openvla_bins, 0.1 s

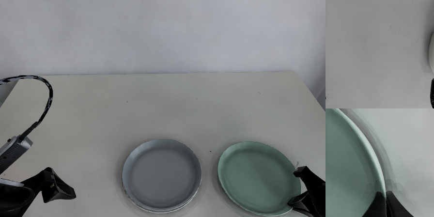R 272 195 482, -29 36 89, 58 81 -13, 4. L -203 184 425, 42 44 79, 75 -66 -4, 93. Camera 509, -1 -70 -71

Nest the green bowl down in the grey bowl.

126 120 122 128 128 126 0 128 128 128 128 128 128 255
